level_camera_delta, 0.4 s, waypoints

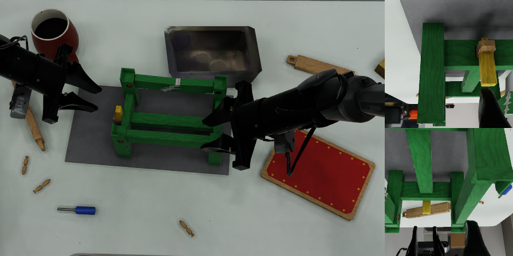R 31 809 342, -69 72 5, -6 1 -100, 40. L -183 850 432, 70 72 -5, 9 -1 100, 31. Camera 955, 0 92 40, 100 0 0

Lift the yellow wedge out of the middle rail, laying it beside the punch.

R481515513499502501499 L501499500500500499501
